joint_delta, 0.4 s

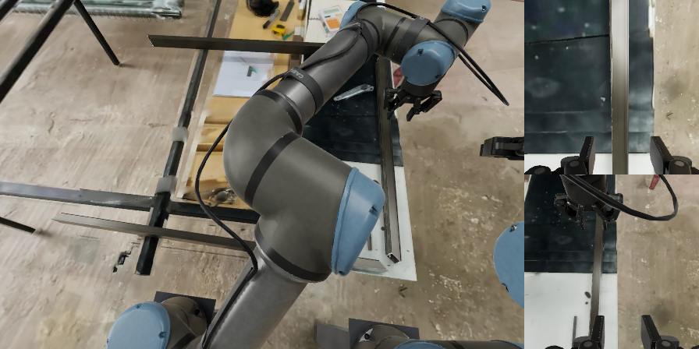R joints -83 -53 -124 -64 89 5, 369 -350 352, 50 2 -86, 1 -100 -1, 34. L joints -122 -140 -47 -86 90 -30, 614 -290 139, -1 0 -100, -3 -100 0, 50. Camera 75 4 773, 44 10 -89, 12 -99 -5

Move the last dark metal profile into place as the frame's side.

R500500500500500500501 L500501508492500500501
